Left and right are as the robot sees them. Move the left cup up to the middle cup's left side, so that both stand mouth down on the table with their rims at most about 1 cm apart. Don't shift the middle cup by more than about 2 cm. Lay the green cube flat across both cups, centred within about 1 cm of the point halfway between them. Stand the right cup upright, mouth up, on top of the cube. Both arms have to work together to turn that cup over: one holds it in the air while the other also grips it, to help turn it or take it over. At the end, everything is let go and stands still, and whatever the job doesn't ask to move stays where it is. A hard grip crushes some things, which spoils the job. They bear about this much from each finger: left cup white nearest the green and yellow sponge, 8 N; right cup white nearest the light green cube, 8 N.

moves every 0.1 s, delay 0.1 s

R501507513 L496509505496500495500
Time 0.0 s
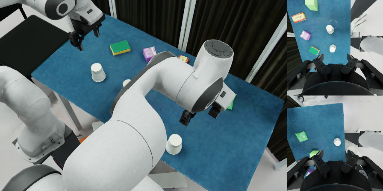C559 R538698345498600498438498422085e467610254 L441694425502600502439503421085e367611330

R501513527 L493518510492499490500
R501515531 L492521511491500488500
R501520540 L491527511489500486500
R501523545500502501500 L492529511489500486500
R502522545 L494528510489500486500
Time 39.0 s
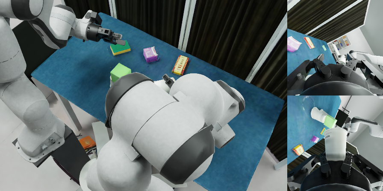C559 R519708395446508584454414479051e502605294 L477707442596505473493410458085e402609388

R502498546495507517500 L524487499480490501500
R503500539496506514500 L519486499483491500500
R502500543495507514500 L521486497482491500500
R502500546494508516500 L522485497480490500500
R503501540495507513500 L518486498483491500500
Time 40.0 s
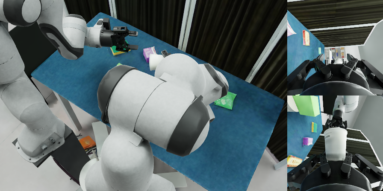C559 R516703420460501592487401495051e500606303 L492706441600501491501400494085e404607383

R505504526498504507500 L509486492494497499500
R505504525498504507500 L509487492496497499500
R504504524498503506500 L508487492496498499500
R504504523498503505500 L508488493497498499500
R504504522499503504500 L507488494497498499500
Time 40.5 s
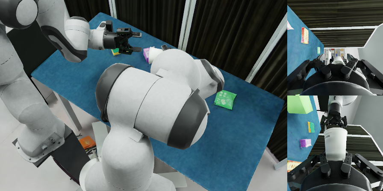C559 R516702424464500593495400498051e499607305 L495706438600502493501400497085e403607381

R504504521499503504500 L507488494497498498500
R504505520499503504500 L506488494497498498500
R504505518499502503500 L505488495497498499500
R504505516 L503488497
R504506514 L502488499
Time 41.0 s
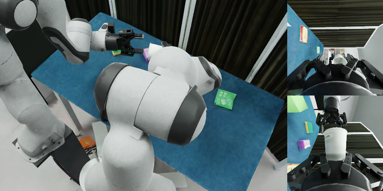C559 R516702428466500594500400500051e499607306 L498706436600502494501400498085e403606380

R505506512 L501487500
R505506511 L500488500
R505506511 L500488500
R505506511 L500488500
R505505511 L501488500
R505505511 L501488500
R505505511 L501490499
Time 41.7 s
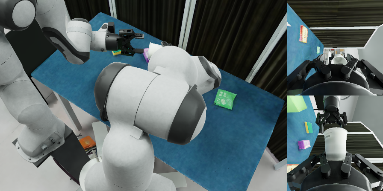C559 R516702428466500594501400500051e499607307 L498705436600501494501400499085e403606379

R505506511 L500491499
R504506511 L500493499
R504506510 L500493500
R503505508 L501493500
R503504507 L501493500
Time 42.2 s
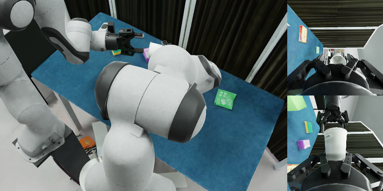C559 R516702429466500594501400500051e499608308 L498705436600501494501400499085e402606378

R503503506 L501493500
R503503506 L501493500
R503503506 L501493500
R503503506 L500494500
R503503506 L500495500
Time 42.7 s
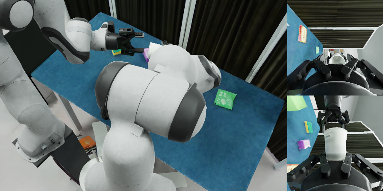C559 R516702430466500594501400500051e499608308 L498704436600501495501400500085e402606378

R503503506 L500498500
R503503504 L500499500
R503502502
R502501501
R502500500
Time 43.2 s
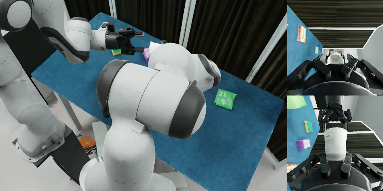C559 R517703431467500594501400501051e499608310 L498703436600501495501400500085e401606377

R502499499
R502499499
R502499499
R496499500501499499500 L503500496500501500500
R490499501501498499500 L505499491500503500500
R487499502 L509499485500504500500
R486499502501497499500 L511499482500505500500
R490499501 L510500484501505500500
R493499500 L508500486501504500500
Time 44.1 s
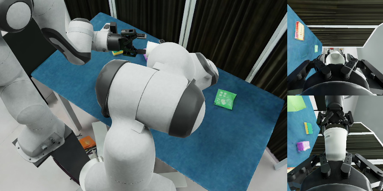C559 R513703432465500593501400501051e499609310 L501703432600500491500400501085e401605377

R495500500 L507500488501503500500
R496500500 L506500490501503500500
R496500500 L505501491
R497500499 L504501493500502500500
R497500499 L503501493
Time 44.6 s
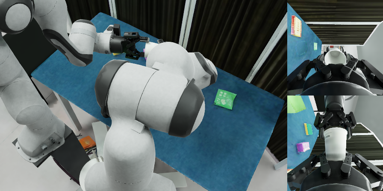C559 R512703432464500593501400501051e499609310 L503703427599500488500400501085e402605376

R497500499 L504500493500502500500
R497500499 L504500493
R497500499 L503500495
R497500499 L501500498
R497500499
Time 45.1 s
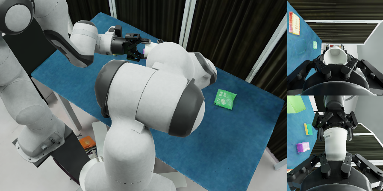C559 R512703432464500593501400500051e499609310 L505703425599500486500400501085e402605376

R498500499
R498500499
hold
hold
hold
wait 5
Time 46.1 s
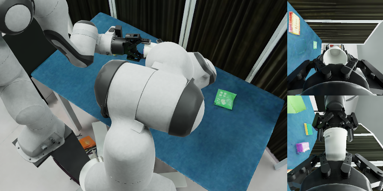C559 R511703432464500593500400500051e499609310 L505703425599500486500400501085e402605376

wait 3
L500500500501501500485
L500500500501501500485
L500500500501501500489
hold
R502499499
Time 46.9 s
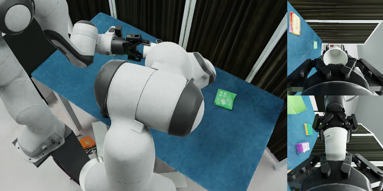C559 R511703432463500593500400500051e499609310 L505703425599501486501400501070e402605376

R502499499
hold
hold
hold
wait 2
R500500499500499500534
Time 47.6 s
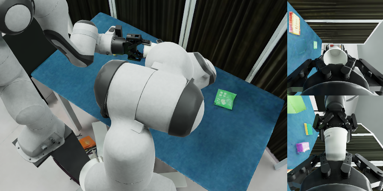C559 R511703432464500593500400500051e499608310 L505703425599501485501400500070e402605376

R500500499500499500534
R500500499500499500531
R499500499500499500522
R499500500500499500512
hold
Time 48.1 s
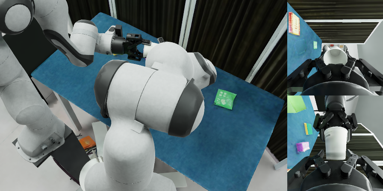C559 R512703432464500593500400500084e499608310 L505703425599501485501400499070e402605376

hold
hold
hold
hold
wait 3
R511500498500502501500 L489502501500500502500
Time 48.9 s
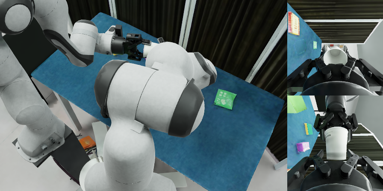C559 R511703432463500593499400500085e499608310 L505702425599500485500400500070e402605376

R524500496500504501500 L479502503500500505500
R537500492500507501500 L476502503501499511500
R545500490500509501500 L477500503502498516500
R538500491500507501500 L483496501502498516500
R536500491500507501500 L485492498502498519500
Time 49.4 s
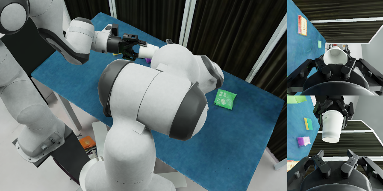C559 R524703430471500596499400500085e501608309 L499705427598513484512401497070e398604373

R534500490500507501500 L485494496502498522500
R528501492500506501500 L484496494503498525500
R523501493500505501500 L483495493503498526500
R513501496500503501500 L482495493504497526500
R506501498 L482496494504497526500
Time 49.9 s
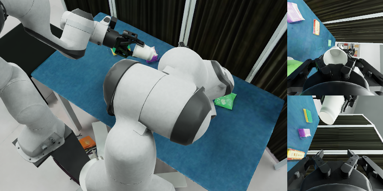C559 R534703427478500598499400500085e502608308 L493706426589542484541409492070e388603363

R502501500 L482497494504496526500
L482498494504496526500
L482498495505495526500
L481498496505495525500
L481498497506495525500
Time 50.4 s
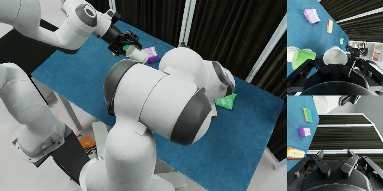C559 R534703427478500598499400500085e502608308 L488707424569571485570429487070e382603355

L481498497506495524500
L482498498507495524500
L483498498507495524500
L485497497506495524500
L486496496505496523500
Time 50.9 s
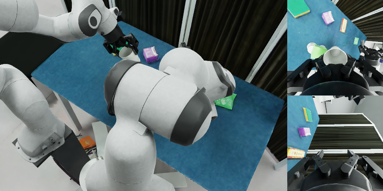C559 R535703426478500598499400500085e503608308 L480710422541591492589458484070e383604348

L488495497505496523500
L489495498505497523500
L491496498505497524500
L493497499505497524500
L497501500504497516500
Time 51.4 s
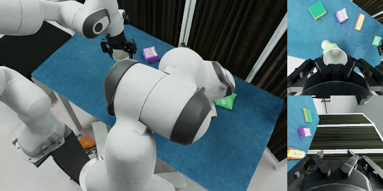C559 R534703426478500598500400500085e502609308 L473712420512599497598488483070e387604345

L501504501502497509500
L502506501501497503500
L502506501
L502505500
L502504499
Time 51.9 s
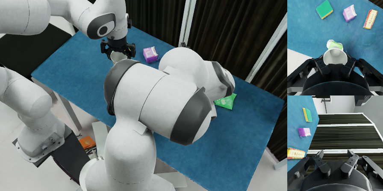C559 R535703426479500598500400500085e502609308 L470715420500600499599500484070e390604346

L501505499502498500500
L502504500
L504502501503498499500
L506500501503498498500
L508498502503498498500
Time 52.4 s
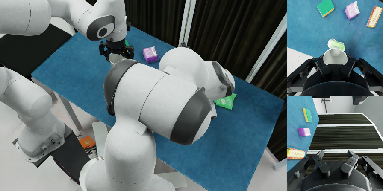C559 R535703427479500598500400500085e502609308 L468717419498600497599502484070e390604346

L508498502503498498500
L508498502503498498500
L508498502503498498500
L508498502503498498500
L508498502503498498500
L508498502503499498500
L506498502
L503499501
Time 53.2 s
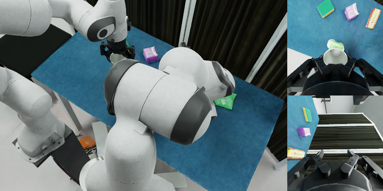C559 R535703427479500598500400500085e502609308 L470717419499600499599501485070e391604346

L502499501
L501499501
L501499501
L501499501
L501499501
L501499501
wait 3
